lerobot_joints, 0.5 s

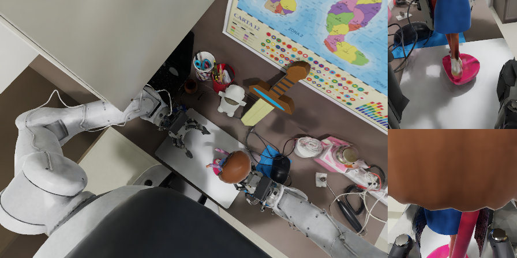R joints 15 -54 -71 -99 -36 -12 -74, 283 -56 164, -9 99 12, 100 9 0, 45. L joints 74 -40 -52 -102 78 -51 35, 285 63 164, -3 -100 -1, -99 3 -12, 86. Camera 202 30 856, 16 12 -98, 59 -81 0
{"right_j1.pos": 15.5, "right_j2.pos": -54.1, "right_j3.pos": -71.2, "right_j4.pos": -98.6, "right_j5.pos": -36.2, "right_j6.pos": -12.5, "right_j7.pos": -74.3, "right_grip.pos": 37, "left_j1.pos": 74.4, "left_j2.pos": -40.1, "left_j3.pos": -52.2, "left_j4.pos": -102.1, "left_j5.pos": 78.3, "left_j6.pos": -51.3, "left_j7.pos": 34.8, "left_grip.pos": 71}

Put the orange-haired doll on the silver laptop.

{"right_j1.pos": 10.9, "right_j2.pos": -52.0, "right_j3.pos": -66.4, "right_j4.pos": -96.2, "right_j5.pos": -39.2, "right_j6.pos": -14.3, "right_j7.pos": -72.8, "right_grip.pos": 0, "left_j1.pos": 70.0, "left_j2.pos": -37.5, "left_j3.pos": -45.8, "left_j4.pos": -102.2, "left_j5.pos": 76.2, "left_j6.pos": -47.9, "left_j7.pos": 35.8, "left_grip.pos": 72}
